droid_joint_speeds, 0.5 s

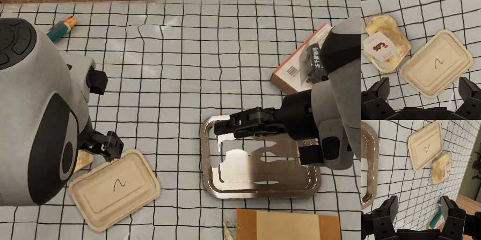R joints 8 -2 0 -148 74 128 75, 425 -52 178, 6 77 -63, -19 63 75, 55. L joints 14 -18 -22 -157 -10 141 -33, 387 203 173, 1 0 -100, -20 -98 0, 85. Camera 184 37 786, 39 0 -92, 1 -100 0

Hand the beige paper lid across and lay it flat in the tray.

[0.12, 0.04, 0.11, -0.21, 0.70, 0.09, -0.11, 0.35, 0.09, 0.20, -0.13, 0.04, 0.05, 0.14, -0.49, 0.00]
